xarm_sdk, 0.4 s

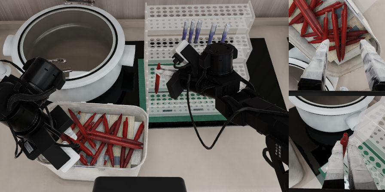R 470 -52 200, 56 74 -38, 80 -60 -1, 9. L 256 158 222, 5 -28 -96, -67 71 -24, 45. Camera -1 -4 854, 52 -1 -86, 0 -100 2
right.set_servo_cartesian([470.4, -52.3, 200.5, -178.9, -67.6, 51.9])
right.set_gripper_position(75)
left.set_servo_cartesian([255.6, 157.8, 222.0, -165.8, -8.6, -138.9])
left.set_gripper_position(380)

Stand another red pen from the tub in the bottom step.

right.set_servo_cartesian([470.0, -44.3, 190.7, -179.3, -67.8, 52.4])
right.set_gripper_position(0)
left.set_servo_cartesian([274.0, 121.5, 199.3, -166.3, 2.9, -118.6])
left.set_gripper_position(198)
